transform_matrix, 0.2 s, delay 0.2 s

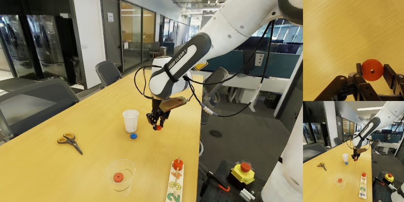R 506 -48 85, -1 0 -100, 18 98 0, 37. Camera 118 447 532, 60 -67 -44, -73 -68 4
matrix: -0.984 0.178 -0.008 0.506 0.178 0.984 0.001 -0.048 0.008 0.000 -1.000 0.085; gripper: 0.037

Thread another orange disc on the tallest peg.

matrix: -0.946 0.324 0.002 0.381 0.324 0.946 0.003 0.002 0.000 0.004 -1.000 0.119; gripper: 0.000
